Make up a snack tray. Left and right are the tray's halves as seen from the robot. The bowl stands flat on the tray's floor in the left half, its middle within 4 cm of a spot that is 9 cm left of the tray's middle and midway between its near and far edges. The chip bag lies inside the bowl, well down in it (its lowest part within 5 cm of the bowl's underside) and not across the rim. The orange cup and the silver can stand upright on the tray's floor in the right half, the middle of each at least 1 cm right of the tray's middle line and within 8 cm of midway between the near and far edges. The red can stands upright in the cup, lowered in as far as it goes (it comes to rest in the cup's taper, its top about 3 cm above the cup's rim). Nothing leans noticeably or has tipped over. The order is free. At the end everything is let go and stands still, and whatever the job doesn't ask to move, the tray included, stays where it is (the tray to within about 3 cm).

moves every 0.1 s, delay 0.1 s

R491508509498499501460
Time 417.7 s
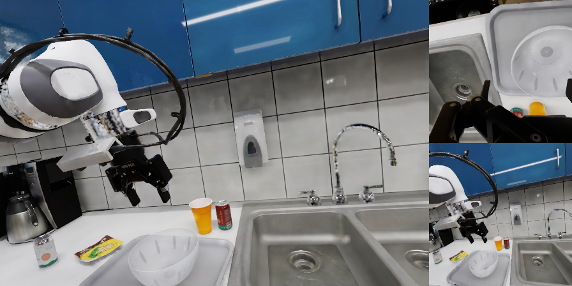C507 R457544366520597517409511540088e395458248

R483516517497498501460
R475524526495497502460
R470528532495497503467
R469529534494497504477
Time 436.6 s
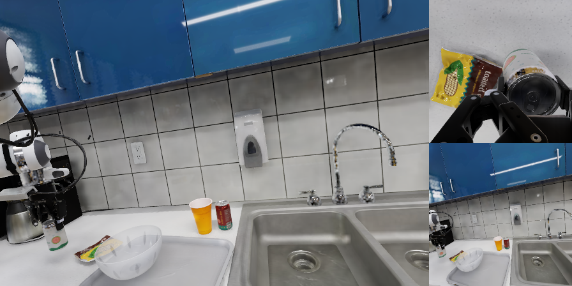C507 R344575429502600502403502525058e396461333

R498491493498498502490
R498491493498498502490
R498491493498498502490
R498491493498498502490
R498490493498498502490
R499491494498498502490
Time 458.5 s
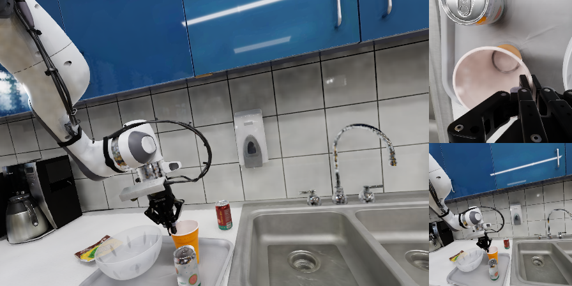C507 R454582404516599494403517520013e417450313

R505504511503503499514
R505504510503503499505
R505504510503503499500
R505504510503503499500
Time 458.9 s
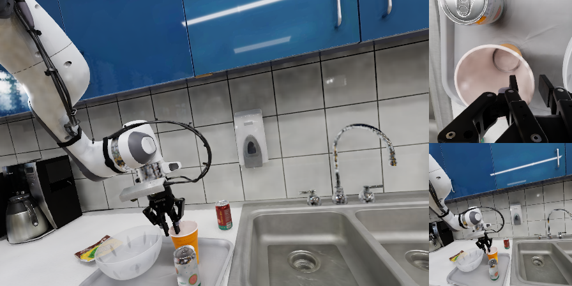C507 R454582404516599494403517520032e417450313

R505503510502503499500
R505503510502503499500
R504503509
R504503509
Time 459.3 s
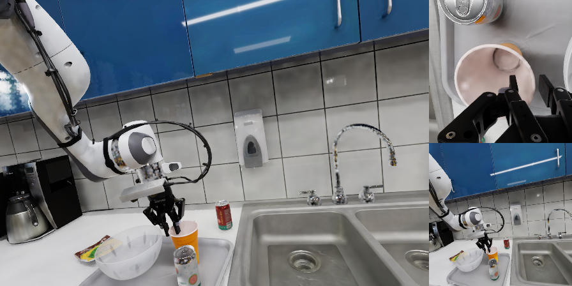C507 R454582404516599495404517521032e417450313

R504502509
R504489509
R504476509
R506469511502501500500
R507465511503501500500
R515470520504501501500
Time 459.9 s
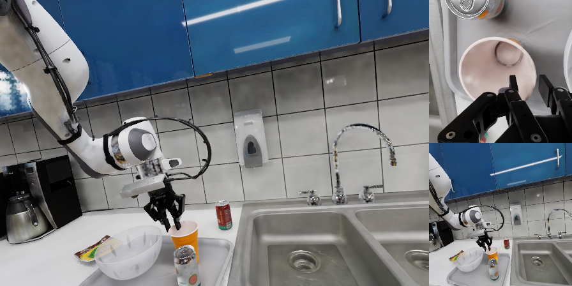C507 R455579406517599496404517522032e417450312

R523477529505500503500
R524485530505500503500
R527492535505500504500
R529499541506500504500
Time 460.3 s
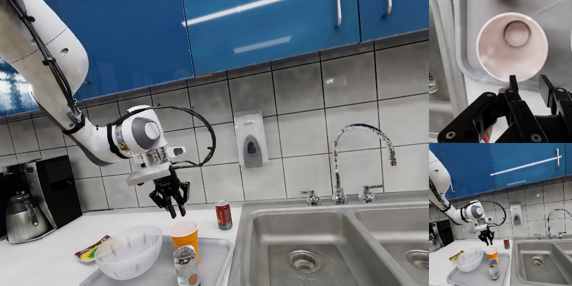C507 R460571411517599501404516523032e417450311

R531503547507499505500
R534506551507499504540
R536507553507499504540
R536508554508499504540
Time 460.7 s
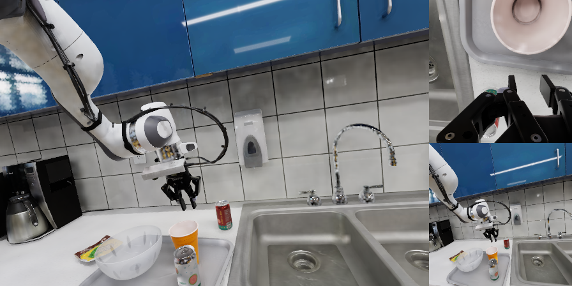C507 R469570420514599507404512524039e420452317

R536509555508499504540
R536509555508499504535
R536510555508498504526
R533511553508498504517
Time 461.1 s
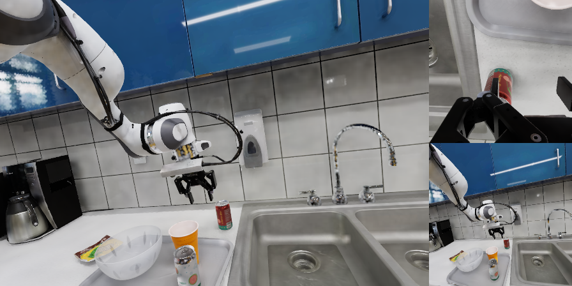C507 R479572431512598514403508524075e424456325

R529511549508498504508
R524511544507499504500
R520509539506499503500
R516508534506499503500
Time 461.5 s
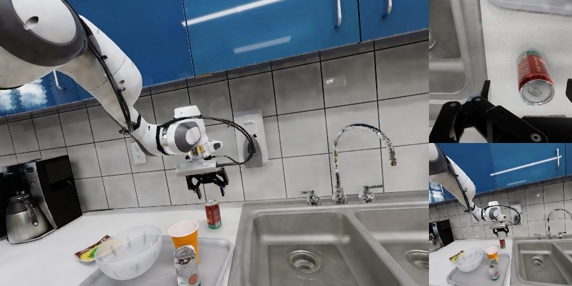C507 R488574441510598520403505524088e430462333

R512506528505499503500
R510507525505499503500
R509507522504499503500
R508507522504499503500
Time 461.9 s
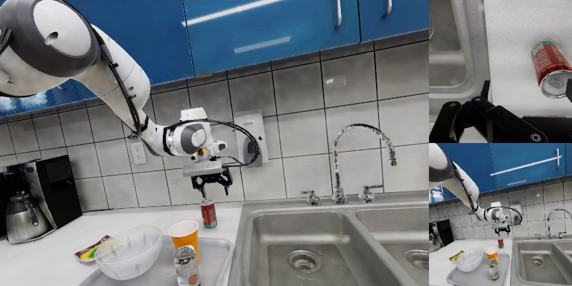C507 R490575445509597522403504523088e432465335

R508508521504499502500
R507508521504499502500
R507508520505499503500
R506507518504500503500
